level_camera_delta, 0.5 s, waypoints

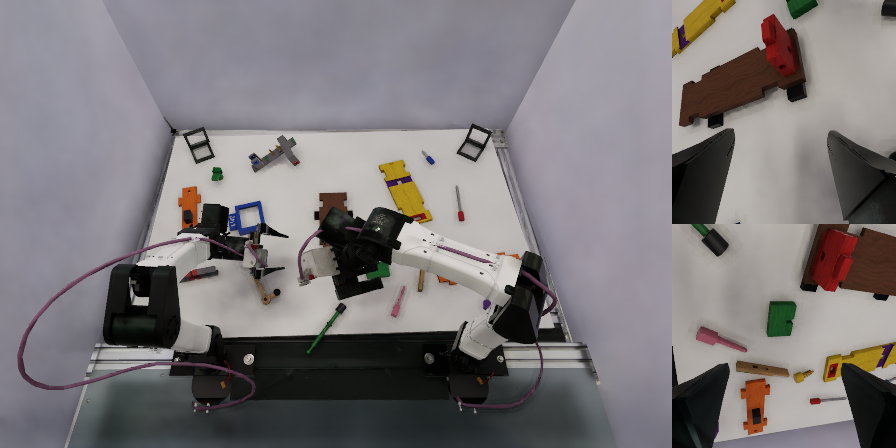R 46 781 364, -21 95 22, -29 -27 92, 93. L -146 862 432, 95 30 6, -9 46 -88, 78. Camera 961, -1 86 51, 100 1 0

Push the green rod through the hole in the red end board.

R466572463476444491501 L500500500500500500501
